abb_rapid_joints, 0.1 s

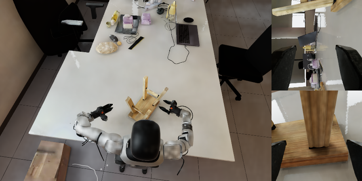R joints -25 -38 15 39 37 -1 68, 349 -131 83, 46 87 -18, 85 -49 -17, 62. L joints -45 79 -96 35 42 -47 74, 277 219 115, 61 -79 -10, -10 5 -99, 39. Camera -146 40 1057, 52 3 -86, 9 -100 3
T_ROB_R: MoveAbsJ [-25.3,-38.0,14.7,38.7,37.5,-0.7,67.6], vmax, fine, tool0;
T_ROB_R: g_MoveTo 61.9;
T_ROB_L: MoveAbsJ [-44.9,78.8,-95.8,34.7,41.6,-47.4,73.5], vmax, fine, tool0;
T_ROB_L: g_MoveTo 38.9;

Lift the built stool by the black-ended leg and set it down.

T_ROB_R: MoveAbsJ [-26.0,-36.6,15.1,39.4,36.9,-0.8,66.6], vmax, fine, tool0;
T_ROB_L: MoveAbsJ [-44.8,78.8,-95.8,34.7,41.7,-47.4,73.5], vmax, fine, tool0;
T_ROB_L: g_MoveTo 40.2;
